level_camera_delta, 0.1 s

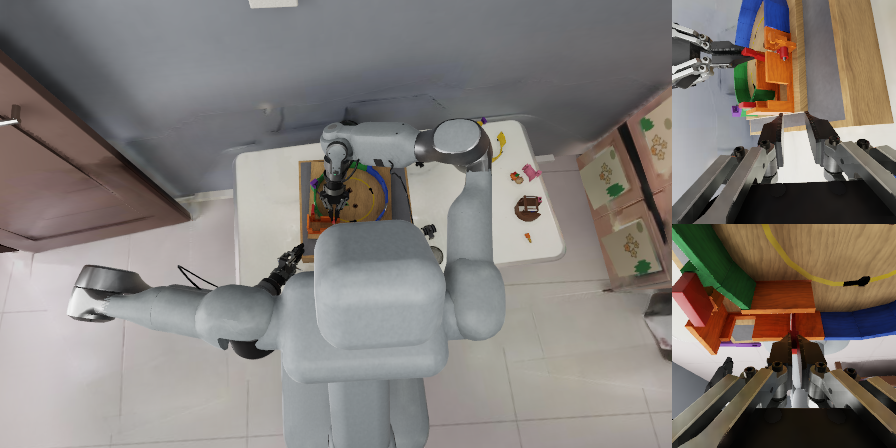R -11 1158 384, -2 86 -51, 100 0 -5, 9. L -117 1175 294, 44 46 77, 1 85 -52, 20. Camera 1316, 0 95 31, 100 0 0

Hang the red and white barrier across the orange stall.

R500500500500500500499 L500500500500500500501
